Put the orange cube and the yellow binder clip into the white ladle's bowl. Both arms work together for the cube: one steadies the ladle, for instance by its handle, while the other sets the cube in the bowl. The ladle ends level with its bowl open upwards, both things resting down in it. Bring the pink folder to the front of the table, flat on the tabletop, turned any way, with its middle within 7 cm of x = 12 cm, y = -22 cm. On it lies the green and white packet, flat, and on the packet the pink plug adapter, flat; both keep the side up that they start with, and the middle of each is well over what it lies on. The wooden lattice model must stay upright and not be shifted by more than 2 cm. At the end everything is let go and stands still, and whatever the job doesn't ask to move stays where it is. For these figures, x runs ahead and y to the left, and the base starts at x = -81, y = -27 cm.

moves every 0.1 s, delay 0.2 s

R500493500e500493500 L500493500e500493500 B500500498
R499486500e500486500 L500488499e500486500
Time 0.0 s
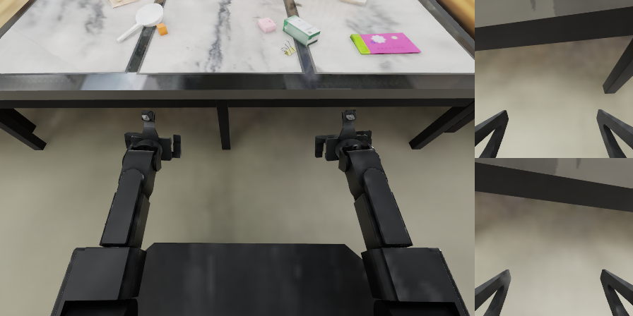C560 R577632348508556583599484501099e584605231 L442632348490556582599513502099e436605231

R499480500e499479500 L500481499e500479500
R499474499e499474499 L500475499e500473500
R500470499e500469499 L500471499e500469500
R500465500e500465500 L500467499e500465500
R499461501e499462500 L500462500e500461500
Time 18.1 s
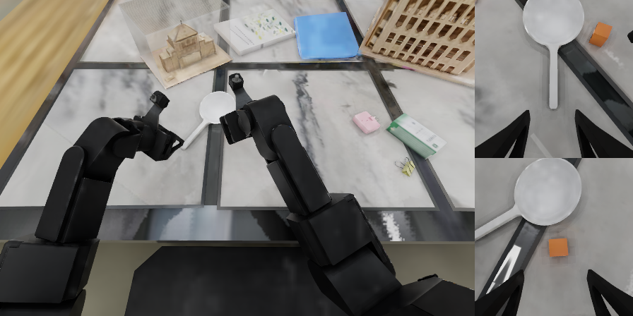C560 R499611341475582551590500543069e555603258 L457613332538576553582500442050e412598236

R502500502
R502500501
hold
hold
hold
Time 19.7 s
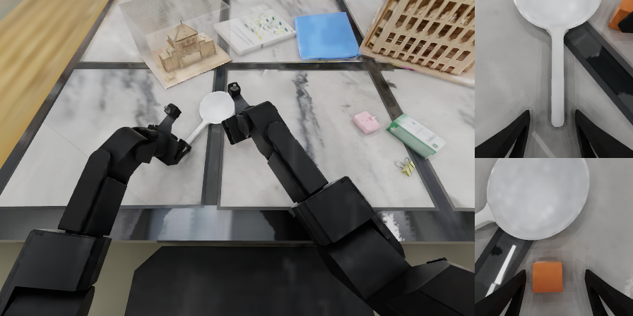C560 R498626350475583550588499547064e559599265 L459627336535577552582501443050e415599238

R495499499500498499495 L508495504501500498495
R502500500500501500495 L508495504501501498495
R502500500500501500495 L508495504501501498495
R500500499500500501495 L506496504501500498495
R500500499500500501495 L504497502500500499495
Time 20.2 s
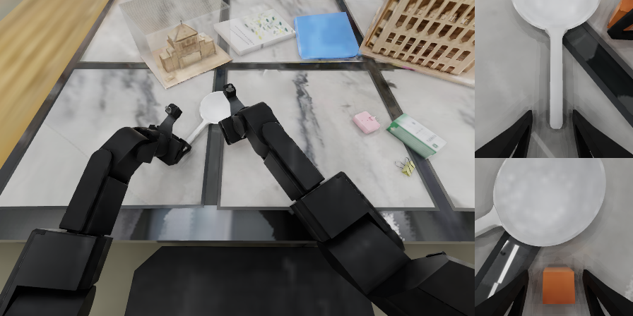C560 R495626349473583549588500548057e559599267 L460627337536577553582501442042e415599239

R501501499500500500495 L502498500500500499495
R501501499500500500495 L501498501500500499495
R501500499499500500495 L500499500500500500495
R500499500500500500495 L500499500500500500495
R500499500500500500495 L500499500500500500495
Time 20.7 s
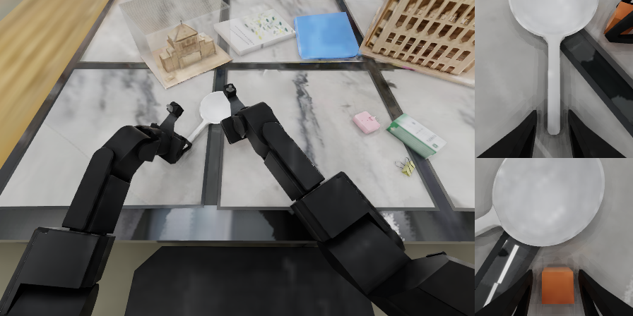C560 R496626350474583549588500548048e559599267 L461626338537576553582501442033e416599239

R500500499500500500495 L500499500500500500495
R500499500500500500495 L500499500500500500495
R500499500500500500495 L500499500500500500495
R500499500500500500495 L500499500500500500495
R500499500500500500495 L501499500500500500495
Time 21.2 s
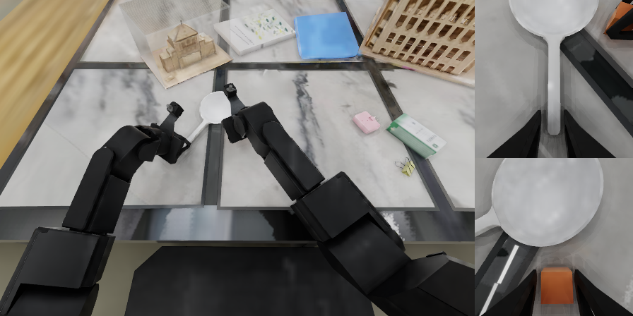C560 R496626350474583550588500548039e559599267 L461626338537576553582501442023e416599239

R500499500500500500495 L500499500500500500495
R500500500500500500495 L500499500500500500495
R500499500500500500495 L500499500500500500495
R500499500500500500495 L500498501500500500495
R500499500500500500495 L500499500500500500495
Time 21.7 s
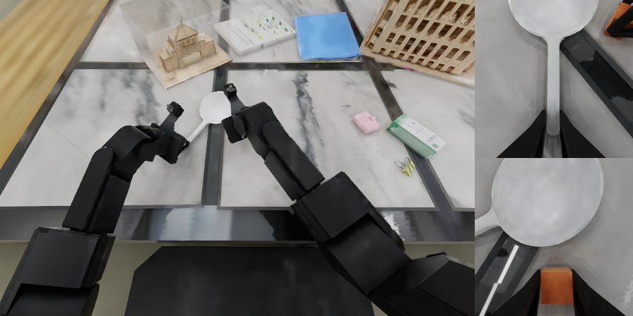C560 R496626350474583550588500548030e559599267 L461626338537576553582500442014e416599239

R500500500500500500495 L500499500500500500495
R500499500500500500495 L500499500500500500495
R500499500500500500495 L500499500500500500508
R500499500500500500495
R500500500500500500495
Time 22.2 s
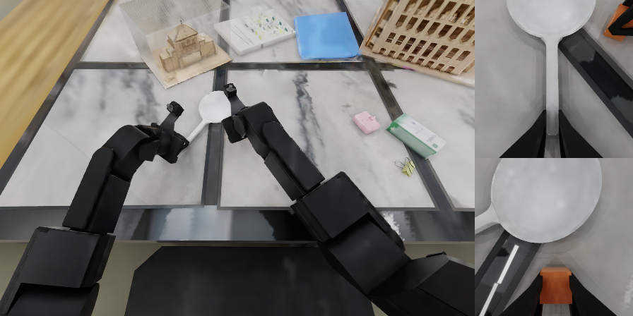C560 R496626350474583550588500548022e559599267 L461626338537576553582501442013e416599239

R500499500500500500495
R500499500500500500495
R500499500500500500508
hold
hold
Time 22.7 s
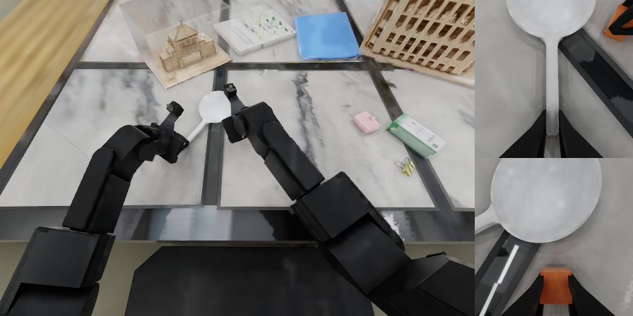C560 R496626350474583550588500548022e559599267 L461626338537576553582501442013e416599239

hold
R500489500
R500478500
R495463505
R490450512503500501500
R479453526504492502500e498475538
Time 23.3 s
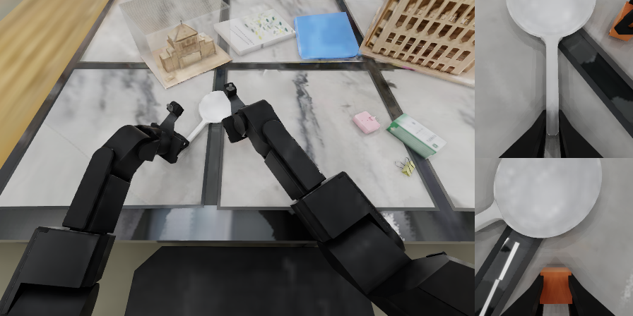C560 R496623348475585546588500548022e559596270 L461626338537576553582501442013e416599239

R467464532504484503500e498467546
R476485529503487498500
R485502519498493499500
R489507506497496499500
R492505500e498494506
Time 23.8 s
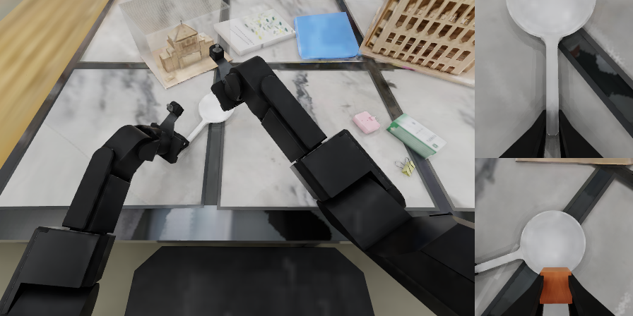C560 R488607361466582546579499561022e558588283 L461626338537576553582501442013e416599240

R493499498e500496504
R495496500
R497495502
R496495502
R497497501
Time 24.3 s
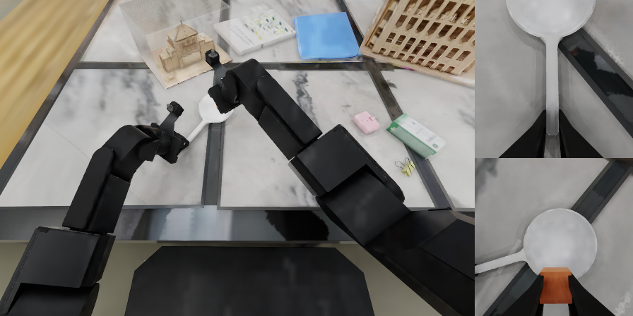C560 R486610360465583543578500562022e558586285 L461626338537576553582501442013e416599240

hold
hold
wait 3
R498507503
R495514506
R493524508500499500500
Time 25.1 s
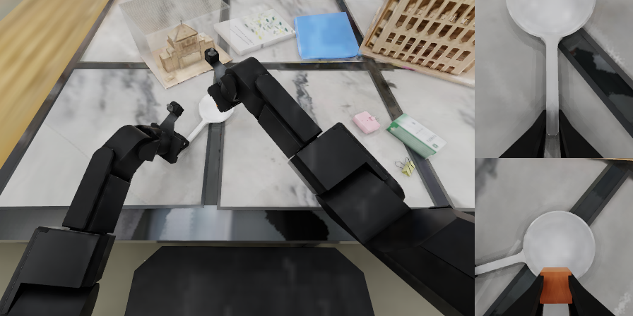C560 R486610361465582545578499562022e557585285 L461626338537576553582501442013e416599240

R490527508
R494524505
R497518502e498492507
R497512501e501493507
R500511501
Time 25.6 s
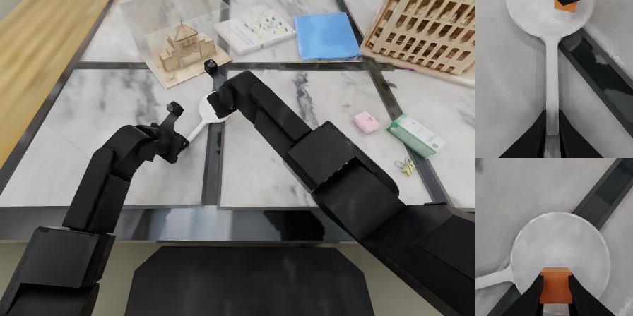C560 R483621365464582544578501562022e555584287 L461626338537576553582501442013e416599240

R504508501
R504505500
R502501500
R502501500
R502501500
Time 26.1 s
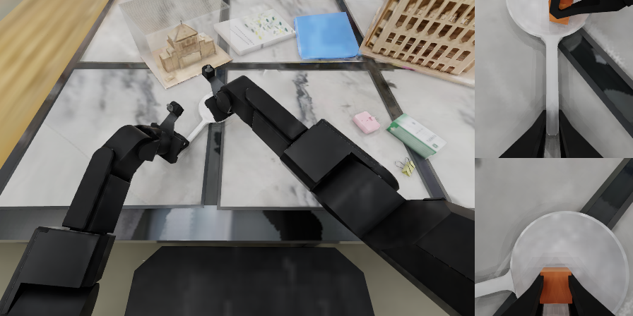C560 R482623365464582544577500563022e555583288 L461626338537576553582501442014e416599240

R502501500
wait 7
R500500499500500500519
R500500499500500500519
R500500499499500500512
hold
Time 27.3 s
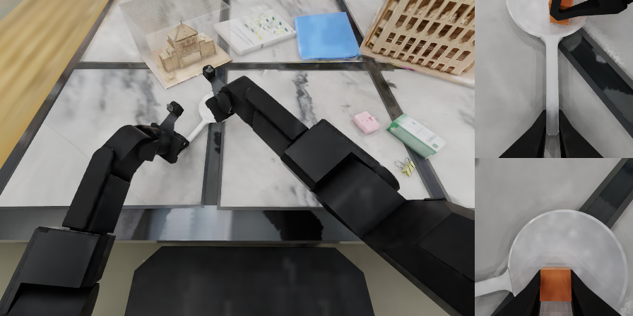C560 R482624365464582544578500563038e555583288 L461626338537576553582501442014e416599240

hold
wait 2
R501488498
R503477496
R509461494
R515454491503499502500
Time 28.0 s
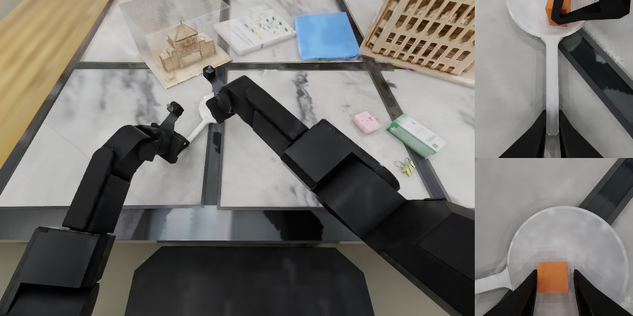C560 R484622364466584543578499563039e558583287 L461626338537576553581501442014e416599239

R534464487504499503506
R549482480502498503506
R564499474500499501508 L500500500500500500529
R566500474501499501506 L500500500500500500529
R563495474502498502508 L499490498500500500519
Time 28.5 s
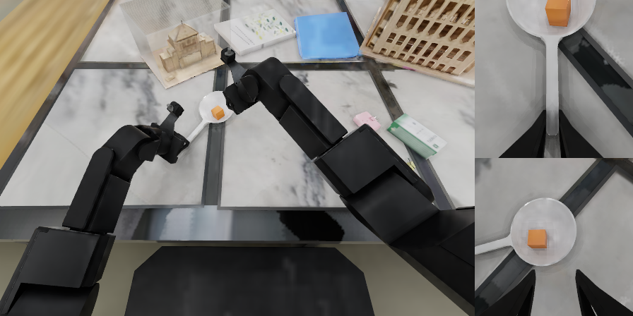C560 R503610357465583543577499564045e574585281 L461626338537576553581501442023e416599239

R562493474502498501505 L498480496
R564495474502499500507e557491465 L494466498
R564496474501499501505e556486463 L489458499
R565497474501498500508 L482458505506494500500
R565497475502499500506 L477462509509489499500
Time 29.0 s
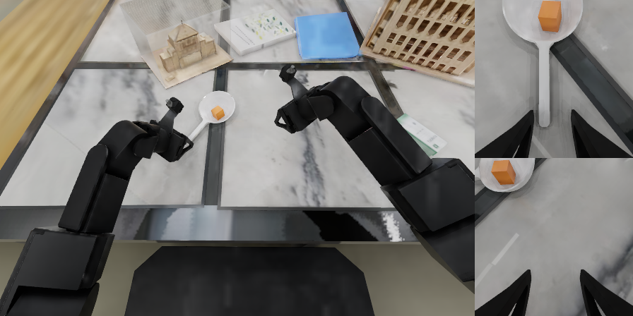C560 R535611344462583542574500567055e602584264 L462618335539577550581497441041e416599239

R564498474501499500508 L470462513511483498500
R565499474500499500505 L465460518514478497500
R566499475500499499507 L469463516513479496500
R567500475500499499505 L475469512511481496500
R568501475500500499508 L480476509508486497500
